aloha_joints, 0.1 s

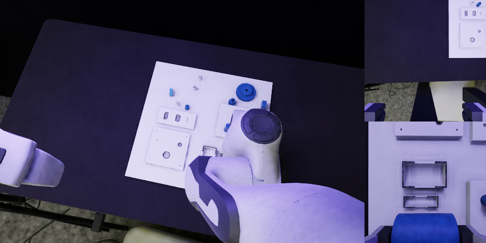R joints 11 22 1 -138 -1 160 -34, 486 -146 76, 1 0 -100, 100 3 1, 59. L joints 0 -38 0 -159 0 120 45, 326 253 314, -1 -1 -100, 1 -100 1, 78. Camera 305 -50 807, 33 7 -94, 22 -98 0
[0.006, -0.670, 0.006, -2.777, -0.008, 2.093, 0.794, 0.99, 0.197, 0.377, 0.012, -2.401, -0.017, 2.789, -0.588, 0.76]

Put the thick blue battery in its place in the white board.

[0.006, -0.670, 0.006, -2.777, -0.008, 2.093, 0.794, 1.00, 0.266, 0.352, 0.014, -2.387, -0.019, 2.735, -0.512, 0.67]
